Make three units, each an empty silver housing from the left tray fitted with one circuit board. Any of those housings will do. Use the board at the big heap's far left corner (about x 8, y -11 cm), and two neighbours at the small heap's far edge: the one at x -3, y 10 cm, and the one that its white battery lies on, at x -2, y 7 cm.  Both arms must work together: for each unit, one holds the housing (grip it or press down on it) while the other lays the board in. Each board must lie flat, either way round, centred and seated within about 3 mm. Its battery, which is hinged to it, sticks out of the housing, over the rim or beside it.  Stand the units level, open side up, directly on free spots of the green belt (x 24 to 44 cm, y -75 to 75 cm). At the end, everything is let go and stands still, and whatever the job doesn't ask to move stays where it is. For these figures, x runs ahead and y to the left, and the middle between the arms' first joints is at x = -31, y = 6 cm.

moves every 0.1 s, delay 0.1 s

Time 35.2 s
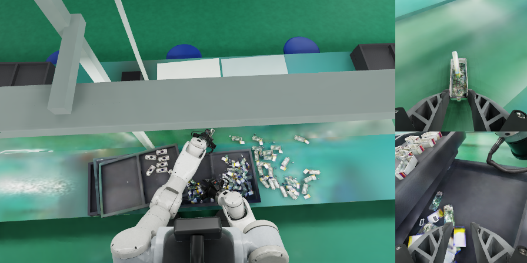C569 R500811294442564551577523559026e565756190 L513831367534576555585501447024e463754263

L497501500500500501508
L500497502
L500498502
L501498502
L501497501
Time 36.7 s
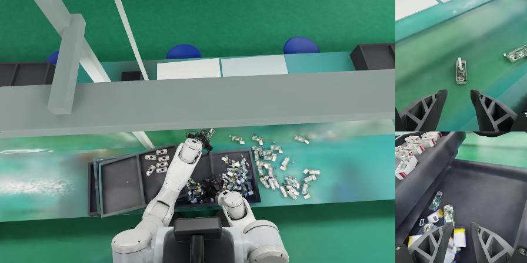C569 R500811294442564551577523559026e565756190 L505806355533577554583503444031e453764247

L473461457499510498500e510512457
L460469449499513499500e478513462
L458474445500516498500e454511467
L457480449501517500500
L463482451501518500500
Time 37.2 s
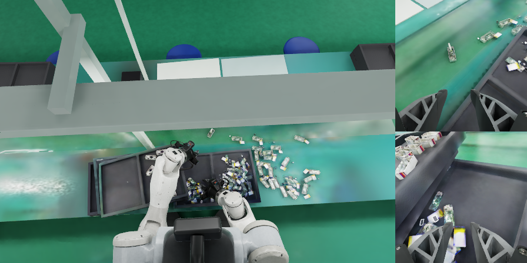C569 R500811294442564551577523559026e565756190 L491794333546577544569500427031e445769232

L462483451501518500500
L462484450500518499500
L463486451500517500500
L464489452501515500500
L467495455500512500500e458477463
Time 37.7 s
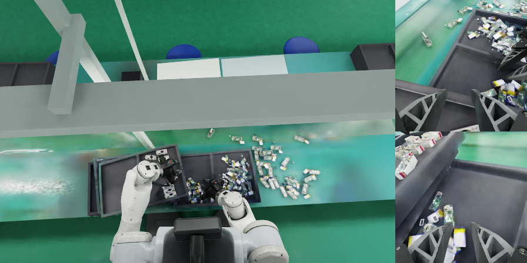C569 R500811294442564551577523559026e565756190 L471787305559576525539500408031e420764215

L467501458500508500500e460473461
L468508462500504501500
L472512463
L477512470e488476462
L481511474e485474468
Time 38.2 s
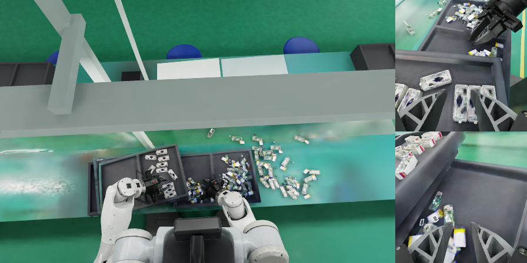C569 R500811294442564551577523559026e565756190 L457790286561576521532500405031e410754196

L486509481
L492506487
L496501495e491489495
L499500498e490491499
hold
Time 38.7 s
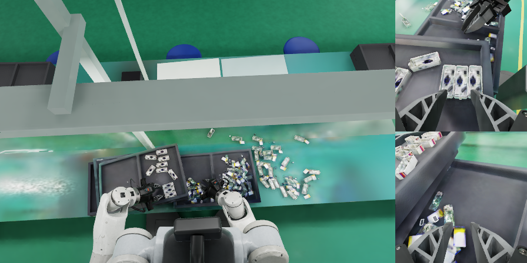C569 R500811294442564551577523559026e565756190 L452793280561577521532500405031e406747188

hold
hold
L509499502500501500468
L516499504500501500468
L530499509501502500481e491503518
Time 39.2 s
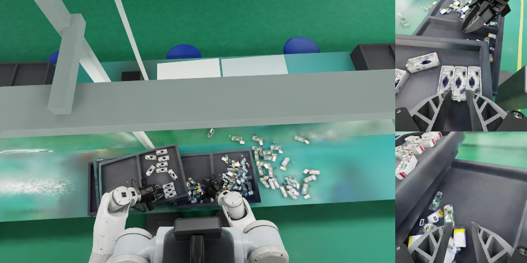C569 R500811294442564551577523559026e565756190 L455793280561577520532499405010e405747189

L540500512e492507526
L539505510
L533510509
L518516505
L506518502
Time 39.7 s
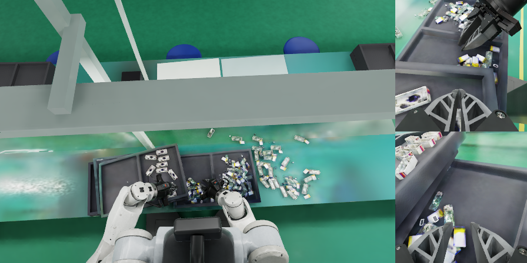C569 R500811294442564551577523559026e565756190 L471796285561577520530500405000e404751198

L497513500
L494506498
L488502497
L484501496
L484501496
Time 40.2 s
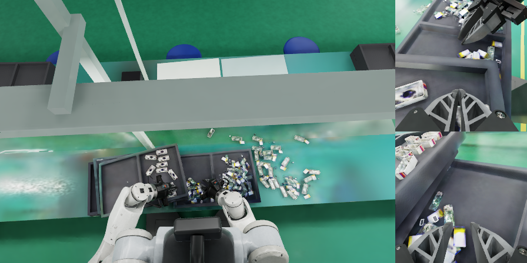C569 R500811294442564551577523559026e565756190 L469800285561576520530500405000e405751197

L486501496
L490501497
L494500498
L494493498
L492486497
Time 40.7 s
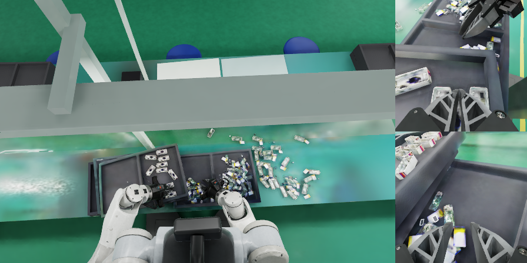C569 R500811294442564551577523559026e565756190 L464799283561576520531500405000e403748194

L478483493
L464485489
L465491490
L473495492e490482490
L486499495e491487496
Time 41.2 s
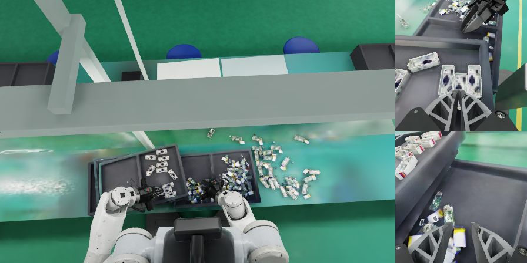C569 R500811294442564551577523559026e565756190 L452793279562576520530500405000e401742188

L494501499
hold
hold
R499504500 L500500500500501500532
R498508499 L500500500500501500532
R497514498500499501500 L500501500500500500523
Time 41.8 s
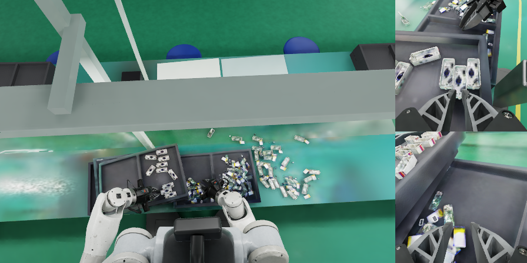C569 R500812294442564551577523559026e565756190 L449793279561577519530500405017e399739188

R496517498500498502500 L501503500500500500505
R497516497 L504510501e495496504
R498513497 L505516502e495498506
R499508497 L504517500
R500505498 L502515501
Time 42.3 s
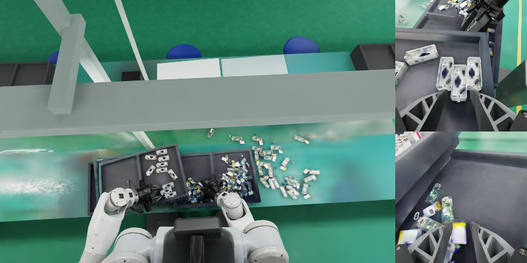C569 R499819293440563550576524561026e565757191 L451798279561577519530500405031e398739189

R500502499 L500511501
L499507501
L499503501
hold
hold
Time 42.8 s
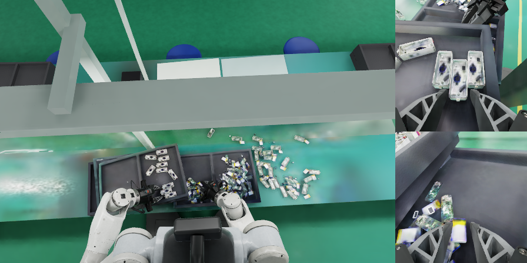C569 R499819293440562550576524561026e565757191 L451801279561577519530500405031e398739189

hold
R500501499500500500480 L500501501500500500477
R500501499500500500480 L500501500500500500477
R500501500500500500489 L500500500500500500487
R500501500500500500489 L500500500500500500487
R500501500500500500489 L500500500500500500487
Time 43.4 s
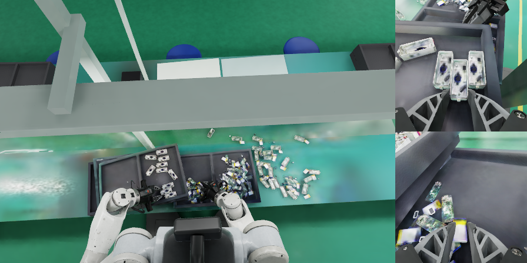C569 R498819293440562550576524561018e565757191 L451801279561577519530500405022e398739189

R500500500
R500499500
R500495500 L500499500
R500491500
R502483502501498500490 L500494500
R503477505502497500490 L500489499
R509474512504492499490 L504484500
R513474518505487498490 L508481501
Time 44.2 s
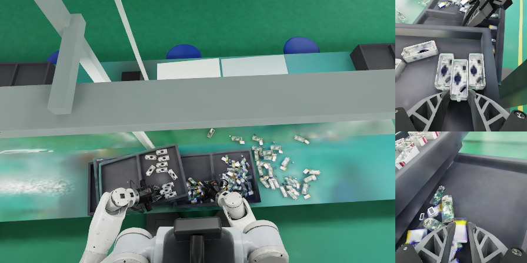C569 R499812293437563546572524565018e570756195 L451798279561577519530500405022e398740190

R522477529508481496490 L518482508500499500490
R524480534510476496490 L527484514500498500490
R530484538511474495490 L539490522501496500490
R530485538510473495490 L545494528501495500490
R530486538510473495490 L551496531501495499490
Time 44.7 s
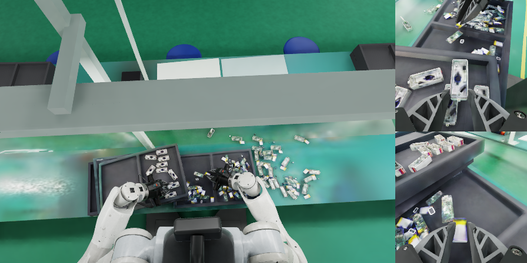C569 R509805305426561528543510590018e586756216 L463792287559577522536499407022e398745198

R529486538510473495490 L551497534501494499490
R530486538510473495490 L550501533500495499490
R530486538510473495490 L549505533500496500490
R527486536510475495490 L547514531500497500490
R524487534509476496490 L546520529500497500490e544522528
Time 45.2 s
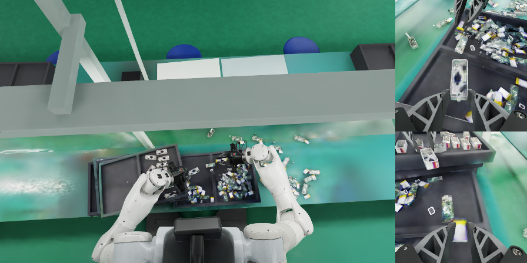C569 R525798323424565498490491599018e592749247 L491794305558576529545500411022e413761220

R514490526507480497490 L538525524e541517520
R507492520506485497490e497481534 L533525519
R499495509504491498490e504483520 L521520514
R497498503502496498490 L515513509
R496500499 L506506505
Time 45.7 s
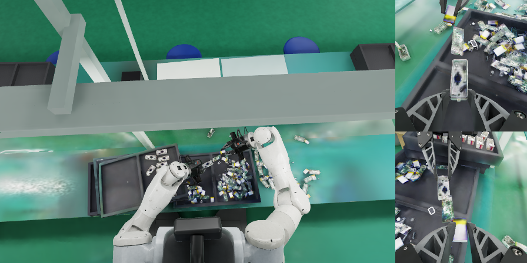C569 R528796331429569486467485593018e590743263 L505804315557577530547500412022e427767229

R497498500 L502502502
R498498500
R499498500
hold
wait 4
R497499499501499500490
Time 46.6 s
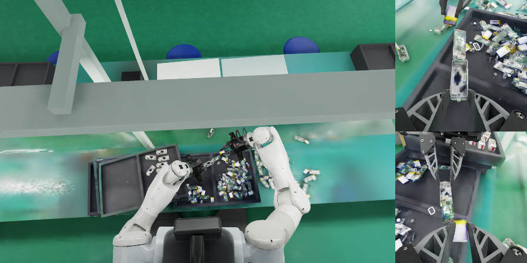C569 R527796331429569486467484593018e590743263 L505805315557577530546500411022e428767230

R494499498502499501490
R489499494504500501490
R485499490505500501490e514493491
R484499489505499501490e515491492
R485501489504499500490
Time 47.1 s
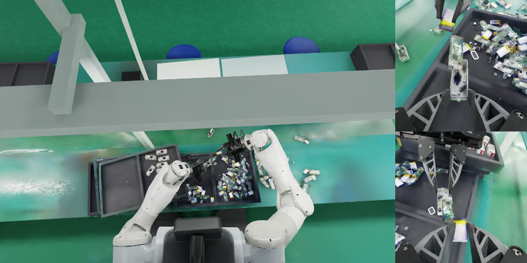C569 R522795328428569491466477591018e593742260 L505805315557577530546500411022e428767230

R488501492504499500490
R492503493504499500490
R496502496
R497502497
R499501499
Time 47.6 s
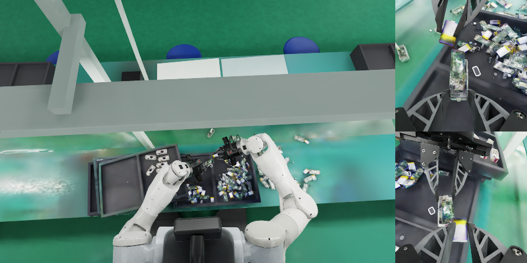C569 R518795326428569494465472589018e595741258 L505805315557577530546500411022e428767230

Re503496500
Re503496500
hold
hold
R499501500
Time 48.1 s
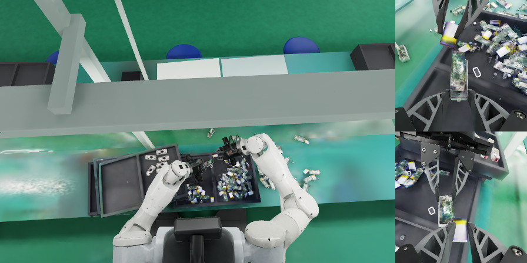C569 R518795326428569494465472589018e596741258 L505805315557577530546500411022e428767230

R499503500
R499505499
R500506499
R500506497
R499506496
R500507496500502500490
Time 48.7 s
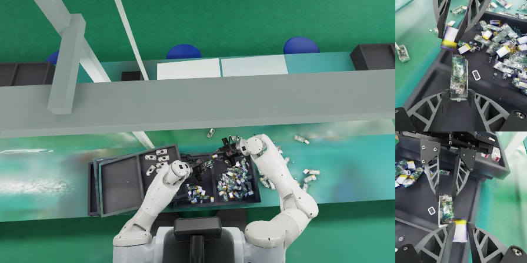C569 R517797325427569494466472590018e596741257 L505805315557577530546500411022e428767230

R501508497499503501490
R502509497499503501490
R502508499499504501490
R501506498500504498490
R501503498501503494490
